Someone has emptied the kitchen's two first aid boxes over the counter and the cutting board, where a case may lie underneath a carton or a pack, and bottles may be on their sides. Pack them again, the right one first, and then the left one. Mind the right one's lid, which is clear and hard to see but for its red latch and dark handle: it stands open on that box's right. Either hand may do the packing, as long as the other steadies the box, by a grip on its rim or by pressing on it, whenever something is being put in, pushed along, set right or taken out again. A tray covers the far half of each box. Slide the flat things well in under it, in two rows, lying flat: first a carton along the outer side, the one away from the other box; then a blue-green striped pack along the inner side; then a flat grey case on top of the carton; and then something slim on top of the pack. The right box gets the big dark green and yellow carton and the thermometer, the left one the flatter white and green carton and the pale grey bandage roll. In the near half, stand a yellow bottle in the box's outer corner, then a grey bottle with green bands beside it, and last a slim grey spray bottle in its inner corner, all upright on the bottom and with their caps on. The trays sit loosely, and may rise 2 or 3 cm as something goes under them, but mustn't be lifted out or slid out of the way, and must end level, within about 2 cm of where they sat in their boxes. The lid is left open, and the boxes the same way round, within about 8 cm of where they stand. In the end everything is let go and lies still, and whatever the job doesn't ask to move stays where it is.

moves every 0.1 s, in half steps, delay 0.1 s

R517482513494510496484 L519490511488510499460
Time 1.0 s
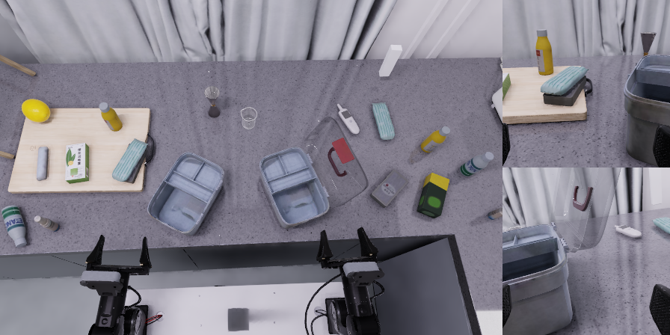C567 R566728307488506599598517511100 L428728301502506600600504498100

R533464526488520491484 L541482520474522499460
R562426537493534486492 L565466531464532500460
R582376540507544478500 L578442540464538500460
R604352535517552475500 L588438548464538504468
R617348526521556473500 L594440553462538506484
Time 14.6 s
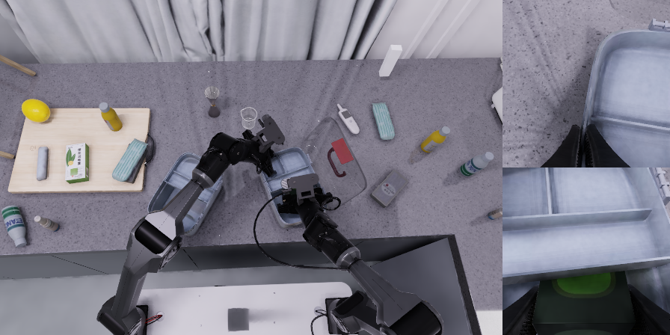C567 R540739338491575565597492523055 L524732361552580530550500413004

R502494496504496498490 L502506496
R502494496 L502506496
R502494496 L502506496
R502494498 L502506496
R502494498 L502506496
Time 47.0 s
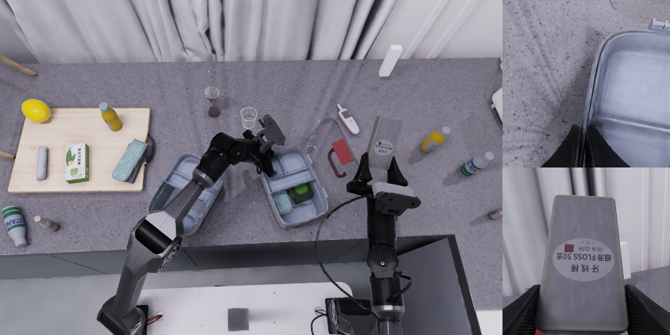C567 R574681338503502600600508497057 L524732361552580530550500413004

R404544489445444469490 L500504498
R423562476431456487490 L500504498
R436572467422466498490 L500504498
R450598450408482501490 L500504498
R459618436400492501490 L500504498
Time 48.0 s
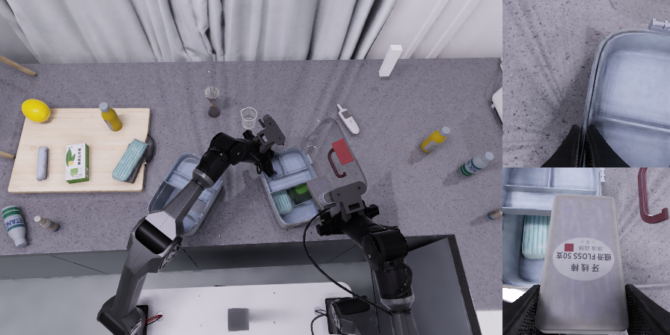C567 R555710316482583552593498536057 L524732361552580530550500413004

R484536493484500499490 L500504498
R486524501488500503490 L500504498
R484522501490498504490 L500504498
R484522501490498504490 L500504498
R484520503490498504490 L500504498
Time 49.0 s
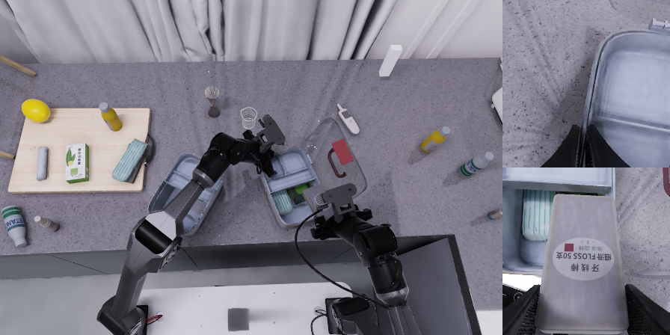C567 R554716314484588545593499536057 L524732361552580530550500413004

L500504498
L500504498
R493518512492498496490 L500504498
R485538521484498493490 L500504498
R476552533486500493490 L500504498
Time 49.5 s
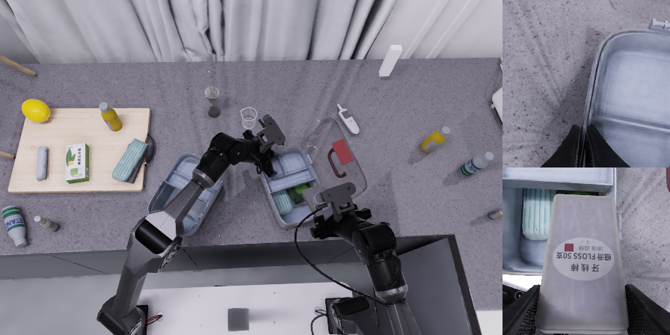C567 R553718315484589542593499536057 L524732361552580530550500413004

R474552539492502496490 L500504498
R472548541506502498490 L500504498
R472540539516502503490 L500504498
R472532537526502505490 L500504498
R470526537530504507490 L500504498
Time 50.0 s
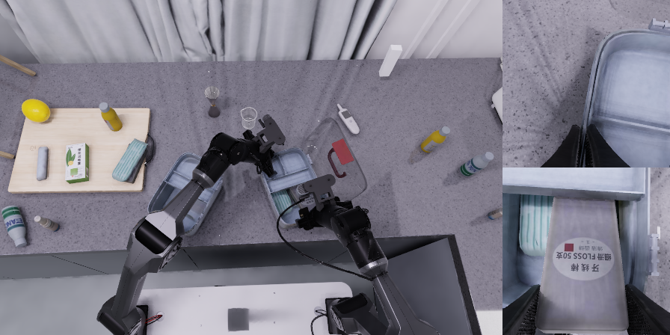C567 R547729322485590540593499537057 L524732361552580530550500413004

R472522537532506510490 L500504498
R474516541532506510490 L500504498
R476512541532506508490 L500504498
R478510541530506505490 L500504498
R482504537526510505490 L500504498
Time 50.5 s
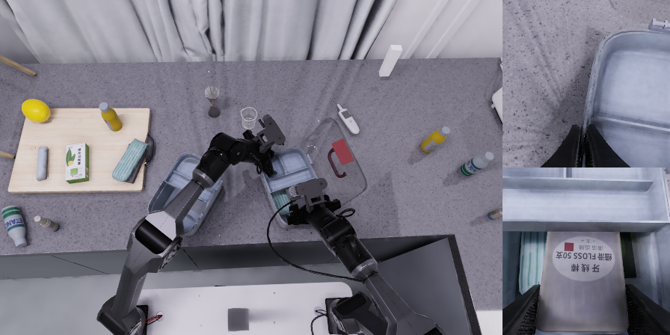C567 R541736330483580557595498532057 L524732361552580530550500413004

R488500533520512505490 L500504498
R496500532518514501490 L500504498
R501500530520514497490 L500504498
R503498520516510497490 L500504498
R503490512512506497490 L500504498
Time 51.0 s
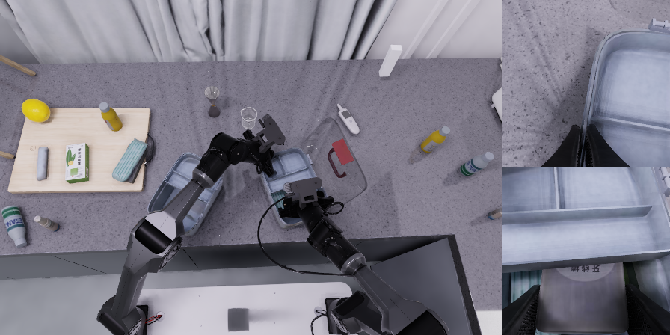C567 R540738336487574566597496523057 L524732361552580530550500413004

R506488506508500496490 L500504498
R506486502506500496490 L500504498
R506486502506498496490 L500504498
R506486502506498496490 L500504498
R504486502506498496490 L500504498
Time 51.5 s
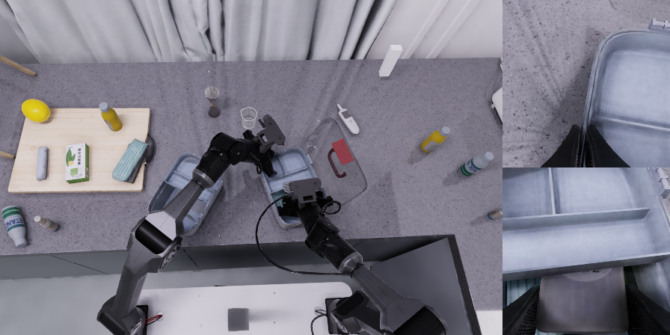C567 R540739336489573568598495521057 L524732361552580530550500413004

R504488500 L500504498
R502490500 L500504498
R502492500 L500504498
R502494500 L500504498
R502496500 L500504498
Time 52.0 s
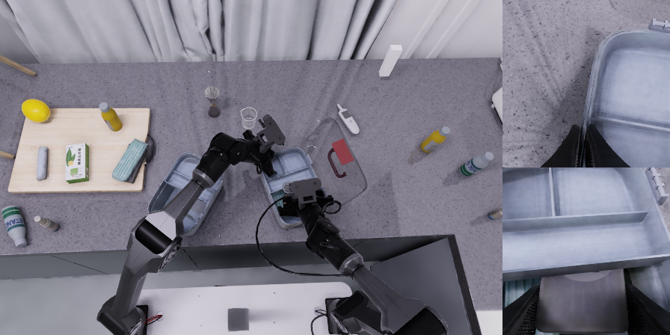C567 R540738337489571569597494522057 L524732361552580530550500413004

L500506498
L500504498
L500504498
R500500500500502500514 L500504498
R500498500500500500509 L500504498
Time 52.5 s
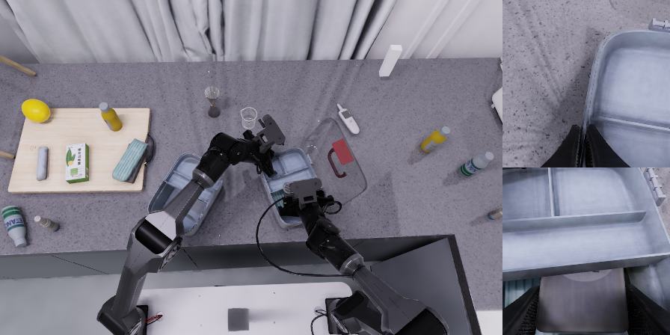C567 R540737337489571569597494522057 L524732361552580530550500413004

R500498500500500500507 L500504498
L500504498
L500504498
L500504498
R503490488 L500504498
R505478478500498498500 L500504498
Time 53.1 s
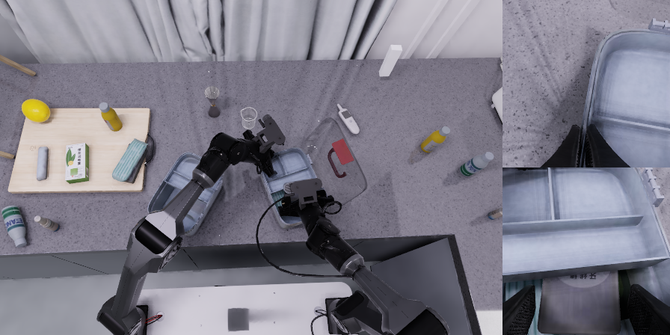C567 R540737336489571570597494522066 L524732361552580530550500413004

R501476476498502502460 L500504498
R499482480494508506460 L500504498
R493490484483518515473 L500504498
R489496485477526521493 L500504498
R483498483473530523500 L500504498
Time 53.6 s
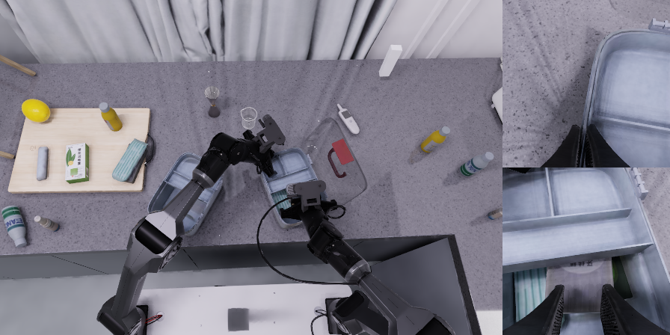C567 R541733333490573567599499516025 L524732361552580530550500413004

R481504481469532522500 L500504498
R481512479465532520500 L500504498
R481514477463532520500 L500504498
R479518479461530516500 L500504498
R481522481461528512500 L500504498
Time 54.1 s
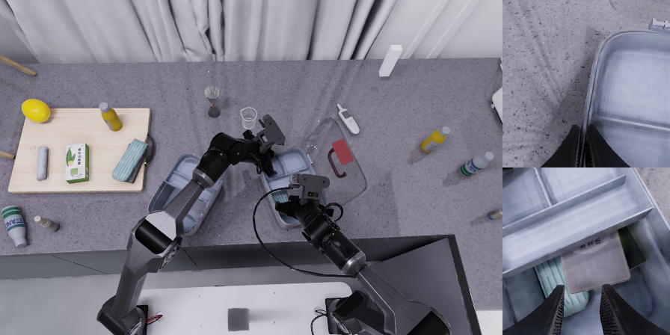C567 R538731329491584553599514493025 L524732361552580530550500413004

R485530485464524508500 L500504498
R489536487466520504500 L500504498
R494530492476512501500 L500504498
R496522496486508499500 L500504498
R500514498494504500500 L500504498
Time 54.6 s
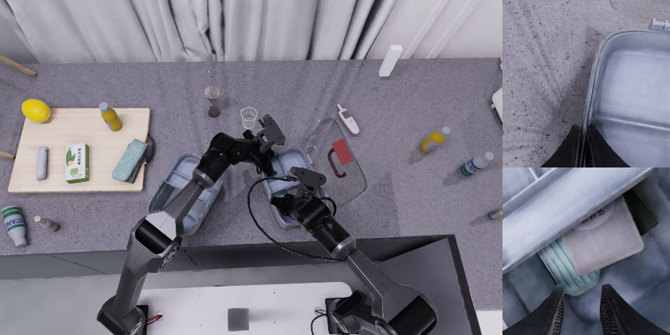C567 R535735326493593536596516477025 L524732361552580530550500413004

R500510500 L500504498
R500510498 L500504498
R500510498 L500504498
R500510498 L500504498
R500508498 L500504498
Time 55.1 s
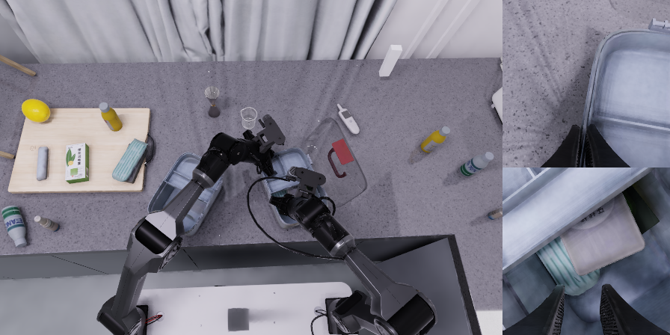C567 R535735326494593536596516476025 L524732361552580530550500413004

R500506498 L500504498
R502504498 L500504498
L500504498
L500504498
L500504498
L500504498
L500504498
L500504498
L500504498
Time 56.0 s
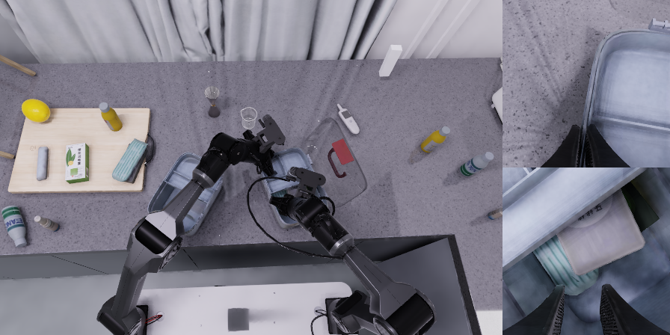C567 R535736326494594535596515475025 L524732361552580530550500413004

L500504498
R496500502498500500500 L500504498
R494500502494500502500 L500504498
R494512504492500500500 L500504498
R494520506490500500500 L500504498
R496520506492500498500 L500504498
R500518506 L500504498
R507504510500498494500 L500504498
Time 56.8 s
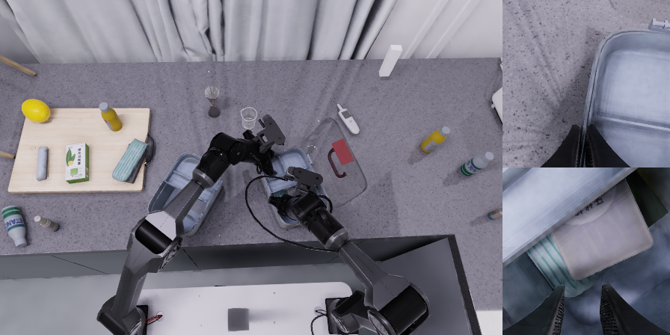C567 R535740326495596529595513473025 L524732361552580530550500413004

R515500511502498490500 L500504498
R525498513505498484500 L500504498
R535496516505500480500 L500504498
R533496516505500482500 L500504498
R529496517503502484500 L500504498
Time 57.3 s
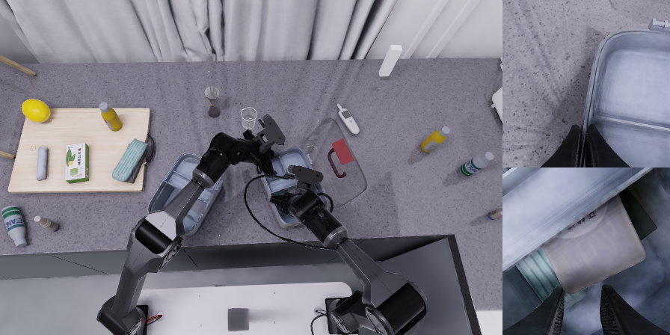C567 R538741328501595531596507475025 L524732361552580530550500413004

R519494523504502490500 L500504498
R511494527506502492500 L500504498
R507492520506502496500 L500504498
R505490516 L500504498
R503488512 L500504498
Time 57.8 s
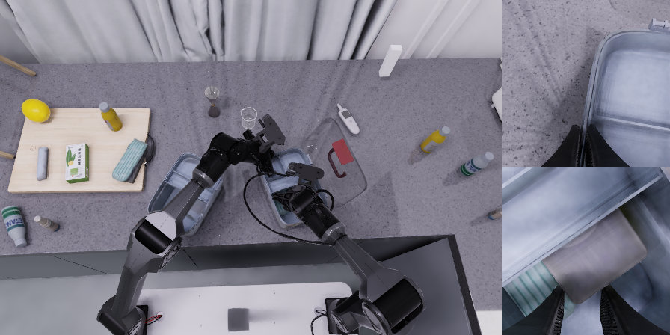C567 R540742331506595531597503474025 L524732361552580530550500413004

R501488512 L500504498
R501488512 L500504498
R502490510 L500504498
R502492508 L500504498
R500494506 L500504498
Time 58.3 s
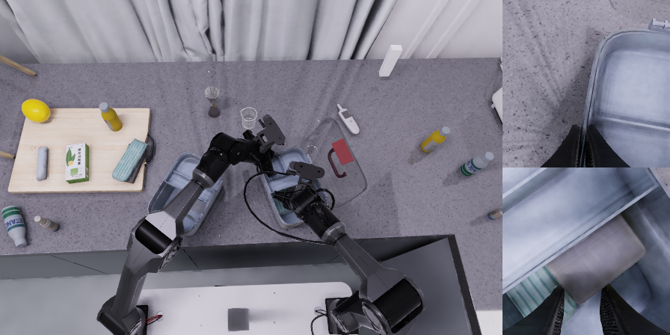C567 R540741332506594532597503474025 L524732361552580530550500413004

R500496504 L500504498
L500504498
L500504498
L500504498
R498482502504490500500 L500504498
R498464504510480502500 L500504498
R498450504516470503500 L500504498
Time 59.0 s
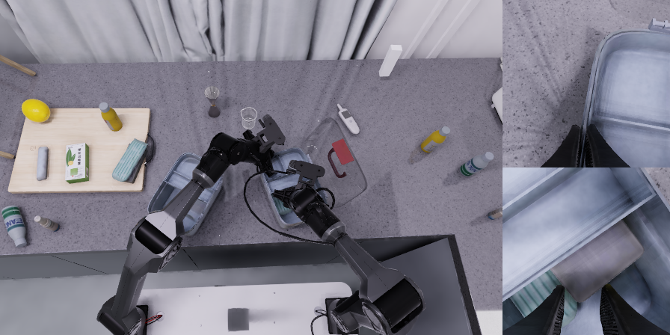C567 R540740333506594534597503476025 L524732361552580530550500413004

R496442504518466503500 L500504498
R494440504520462499500 L500504498
R494440504522460495500 L500504498
R495428512525446485538 L500504498
R497416520529434473538 L500504498
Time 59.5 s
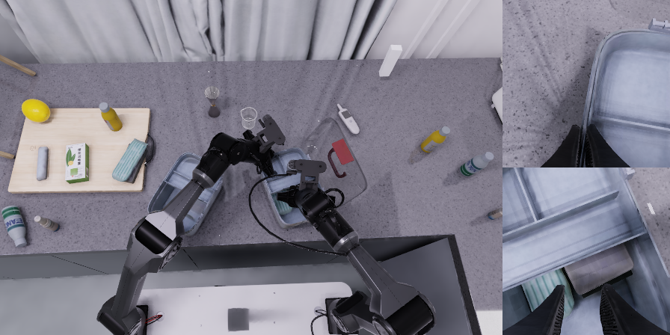C567 R540730334498589545600502500032 L524732361552580530550500413004

R500406538528420461524 L500504498
R502402550526414453505 L500504498
R505402562522416451500 L500504498
R505410568516418451500 L500504498
R506412582516426459500 L500504498
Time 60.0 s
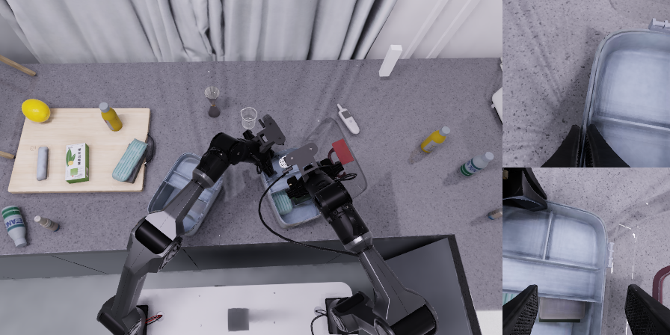C567 R542711343494582557583472548062 L524732361552580530550500413004

R505408594518430467500 L500504498
R511410607516454491500 L500504498
R514412613515474513500 L500504498
R521432603508506544500 L500504498
R524446591503526564500 L500504498
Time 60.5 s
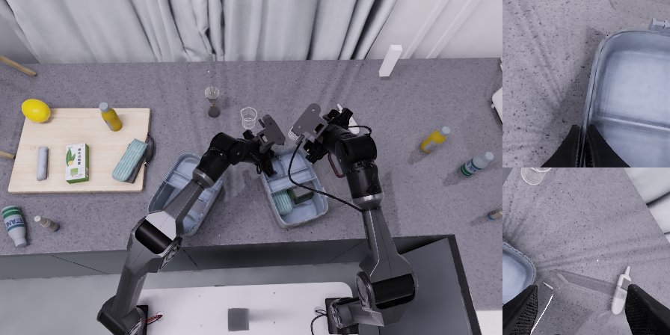C567 R548695366487578561559456568062 L524732361552580530550500413004

R522462575496542580500 L500504498
R523468567492550590500 L500504498
R523476557487556593500 L500504498
R526480551487556595500 L500504498
R534492546483556591500 L500504498
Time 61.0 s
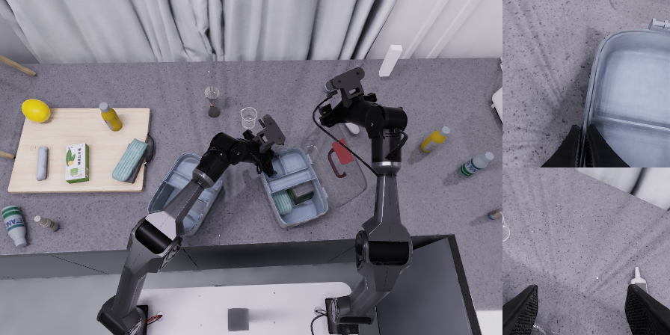C567 R559696383474574561591497542062 L524732361552580530550500413004

R540500542484552589500 L500504498
R552524537486540575500 L500504498
R561544531491528564500 L500504498
R563562523506502532500 L500504498
R559574519524482507500 L500504498
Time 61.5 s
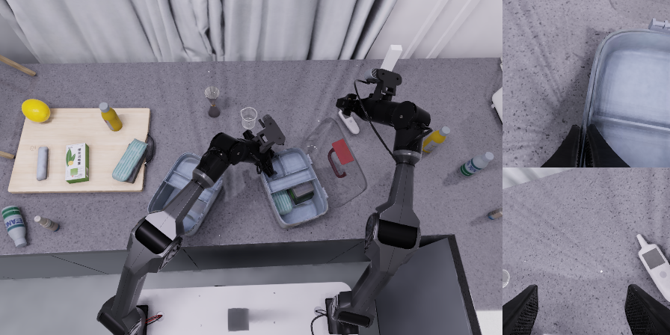C567 R575711391463572558590542505062 L524732361552580530550500413004

R550570510539466482500 L500504498
R542560508548460468500 L500504498
R534546506550462460500 L500504498
R532538506550464456500 L500504498
R522522505544474464500 L500504498
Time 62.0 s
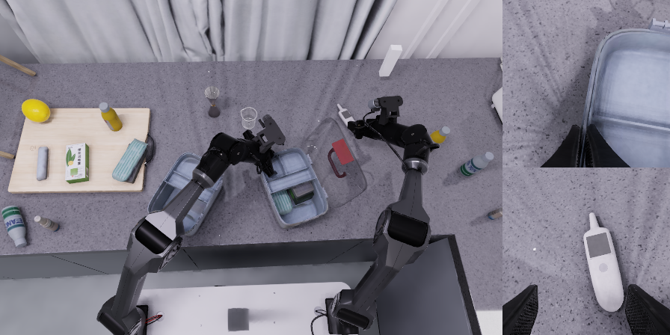C567 R589736391463571560592521532062 L524732361552580530550500413004

R516508505535480472500 L500504498
R502482506527490489500 L500504498
R492464508520496501500 L500504498
R486452507516502509500 L500504498
R482450507513504513500 L500504498
